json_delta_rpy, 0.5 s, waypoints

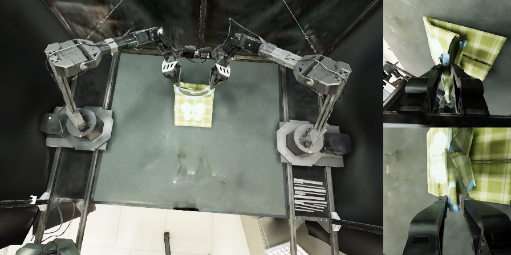R 199 -60 129, -47 40 -79, 87 4 -49, 13. L 204 83 129, -48 -41 -78, 86 -4 -51, 11. Camera -240 0 968, 28 1 -96, 7 -100 1

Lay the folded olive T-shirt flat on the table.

{"right": {"position": {"x": 74.3, "y": 0.8, "z": -69.9}, "rotation": {"roll": 0.5, "pitch": 12.2, "yaw": 1.7}, "grip": 0.21}, "left": {"position": {"x": 74.9, "y": -3.8, "z": -70.8}, "rotation": {"roll": -0.8, "pitch": 11.7, "yaw": -1.9}, "grip": 0.15}}
